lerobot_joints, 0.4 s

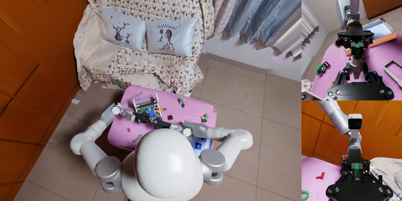R joints 45 50 -105 -98 11 -43 -23, 310 21 218, 32 94 15, 84 -35 41, 7. L joints -53 41 89 -68 -48 -52 -63, 333 35 180, -30 -94 -15, -84 34 -42, 28. Camera 46 33 1262, 37 -1 -93, -7 -100 -2
{"right_j1.pos": 45.5, "right_j2.pos": 49.5, "right_j3.pos": -104.9, "right_j4.pos": -98.0, "right_j5.pos": 10.6, "right_j6.pos": -42.8, "right_j7.pos": -22.7, "right_grip.pos": 10, "left_j1.pos": -52.8, "left_j2.pos": 41.2, "left_j3.pos": 89.4, "left_j4.pos": -68.2, "left_j5.pos": -48.2, "left_j6.pos": -51.8, "left_j7.pos": -63.1, "left_grip.pos": 40}

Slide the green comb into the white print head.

{"right_j1.pos": 45.2, "right_j2.pos": 48.4, "right_j3.pos": -104.9, "right_j4.pos": -96.1, "right_j5.pos": 10.6, "right_j6.pos": -43.9, "right_j7.pos": -22.7, "right_grip.pos": 0, "left_j1.pos": -52.8, "left_j2.pos": 41.2, "left_j3.pos": 89.4, "left_j4.pos": -68.1, "left_j5.pos": -48.2, "left_j6.pos": -51.8, "left_j7.pos": -63.0, "left_grip.pos": 0}
